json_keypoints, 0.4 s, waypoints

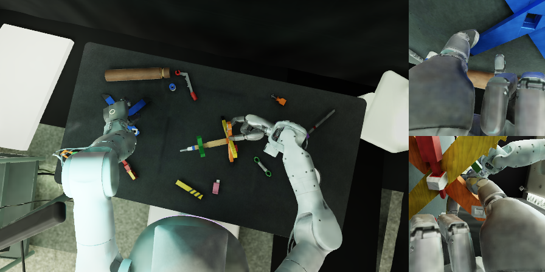R 451 -71 112, -54 82 -22, -68 -27 68, 24, tips -48 -80 197, -46 -112 198, -27 -79 96, -7 -82 91, 12 -87 82. L 488 316 37, 13 -12 -98, 66 75 0, 39, tips -53 71 196, -52 119 196, -26 78 96, -7 82 92, 11 86 82. Camera 381 10 1287, 4 1 -100, 16 -99 0
{"right": {"points": [515.8, -168.9, 138.2, 466.3, -65.1, 97.5, 436.5, -76.8, 127.0], "thumb": [-48.3, -79.9, 197.5], "index": [-45.5, -111.6, 197.9], "middle": [-27.1, -78.7, 95.9], "ring": [-6.6, -81.7, 91.3], "little": [12.3, -87.0, 82.0]}, "left": {"points": [472.1, 330.4, 155.0, 507.4, 338.6, 36.8, 468.5, 294.2, 36.9], "thumb": [-53.4, 70.6, 195.8], "index": [-52.0, 119.0, 196.0], "middle": [-26.4, 78.4, 96.4], "ring": [-7.0, 81.7, 91.7], "little": [11.3, 86.2, 82.2]}}

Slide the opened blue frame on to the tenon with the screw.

{"right": {"points": [515.8, -168.9, 138.3, 458.4, -68.2, 105.7, 444.7, -73.6, 119.3], "index": [-45.4, -111.2, 197.8], "ring": [-6.6, -81.6, 91.4]}, "left": {"points": [472.7, 332.7, 142.2, 508.1, 341.9, 23.8, 466.9, 295.6, 24.1], "thumb": [-53.2, 71.1, 195.8], "index": [-51.8, 118.4, 195.9], "middle": [-26.3, 78.3, 96.5], "ring": [-7.0, 81.6, 91.8]}}
